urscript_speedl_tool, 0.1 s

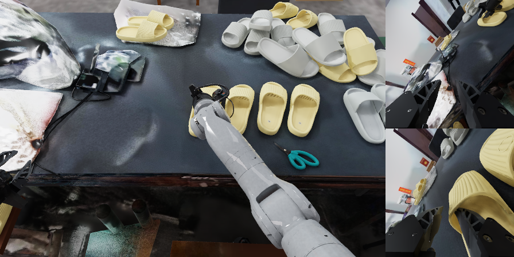R 21 707 670, -10 49 87, 55 75 -36, 30. L -420 551 310, 5 41 91, 63 69 -35, 30. Camera 771, 0 81 59, 100 0 0

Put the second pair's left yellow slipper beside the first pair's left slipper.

speedl(in_tool([-0.002, -0.006, -0.105, 0.00, 0.00, 0.00]), a=5) # right
rq_move(157) # right
speedl(in_tool([0.000, 0.000, 0.000, 0.00, 0.00, 0.00]), a=5) # left
rq_move(29) # left
